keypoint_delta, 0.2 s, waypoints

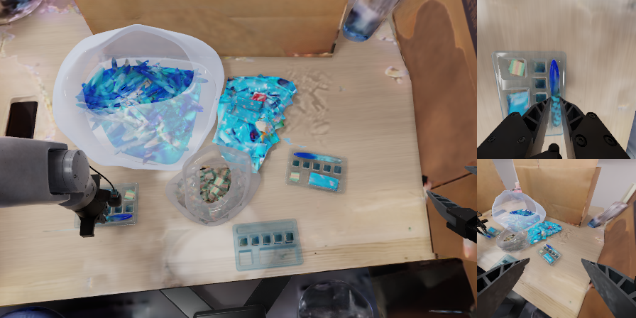R 345 518 193, -39 59 71, 87 -2 49, 82. L -330 818 214, 0 100 -5, 8 -5 -100, 14. Camera 848, 0 91 41, 100 0 0

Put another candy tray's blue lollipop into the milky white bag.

L500500500500500505500500496
